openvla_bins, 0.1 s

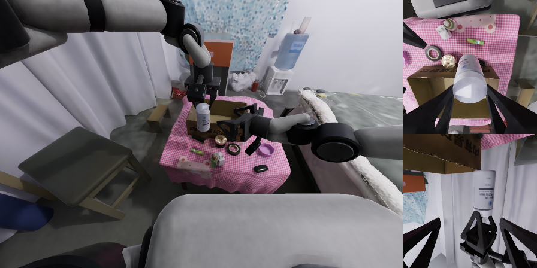R 91 -55 402, -66 -32 68, -72 50 -47, 89. L 6 -99 424, 1 71 71, -98 -12 13, 47. Base. Camera 461, -1 -70 -72

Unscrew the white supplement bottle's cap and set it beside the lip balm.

128 128 128 128 128 128 253 132 124 126 128 128 129 6 128 128 128
